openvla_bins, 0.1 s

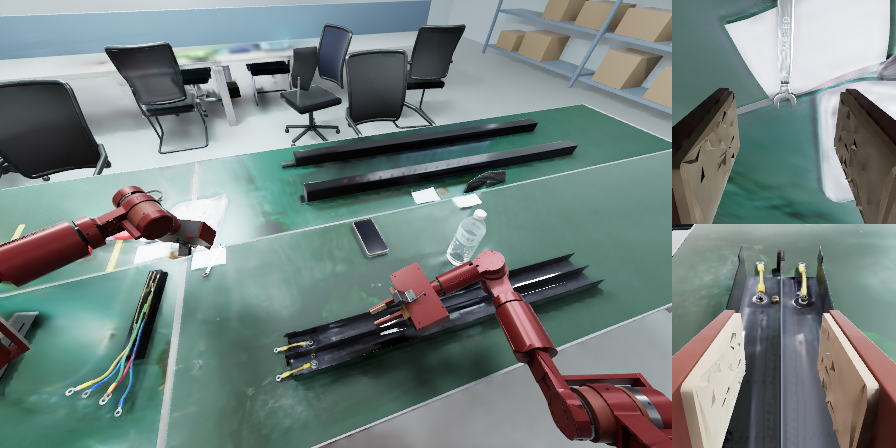R 99 217 644, -88 46 10, -28 -68 67, 25. L -392 59 799, 3 37 93, -99 -9 7, 34. Base. Camera 716, 1 -70 -71

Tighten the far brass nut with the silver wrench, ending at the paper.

129 127 128 128 128 128 91 127 126 126 128 128 128 117 128 128 128
